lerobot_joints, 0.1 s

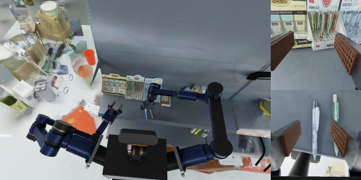R joints 5 73 -80 87 71 70, 403 -64 56, 21 4 -98, 18 -98 0, 45. L joints 64 52 -123 59 79 -111, 386 169 135, 92 -33 -21, -34 -94 0, 58. Camera -187 9 1272, 54 2 -84, 8 -100 2
{"right_j1.pos": 5.3, "right_j2.pos": 73.3, "right_j3.pos": -79.6, "right_j4.pos": 86.9, "right_j5.pos": 71.0, "right_j6.pos": 70.1, "right_grip.pos": 60, "left_j1.pos": 63.7, "left_j2.pos": 51.5, "left_j3.pos": -122.8, "left_j4.pos": 59.0, "left_j5.pos": 79.0, "left_j6.pos": -110.6, "left_grip.pos": 77}

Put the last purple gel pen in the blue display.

{"right_j1.pos": 4.9, "right_j2.pos": 73.4, "right_j3.pos": -78.5, "right_j4.pos": 88.5, "right_j5.pos": 71.1, "right_j6.pos": 68.6, "right_grip.pos": 35, "left_j1.pos": 63.7, "left_j2.pos": 51.5, "left_j3.pos": -122.8, "left_j4.pos": 59.0, "left_j5.pos": 79.0, "left_j6.pos": -110.6, "left_grip.pos": 79}
